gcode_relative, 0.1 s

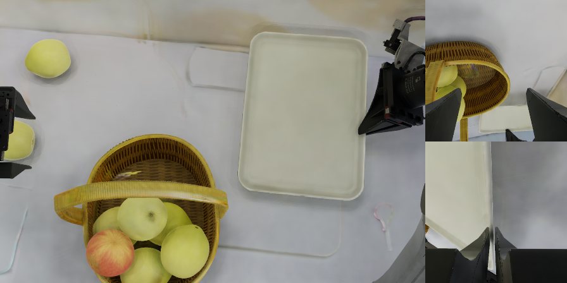R 343 -268 73, 9 52 -85, -4 -85 -52, 5. L 263 276 207, 21 0 -98, 98 -2 21, 69. Camera 6 14 869, 36 -2 -93, -1 -100 1

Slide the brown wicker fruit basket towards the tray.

T1 G91 G1 X-1.3 Y0.8 Z-7.9 A0.1 B1.1 C0.3 S0.0
T2 G91 G1 X0.0 Y0.0 Z0.0 A0.0 B0.0 C0.0 S69.7
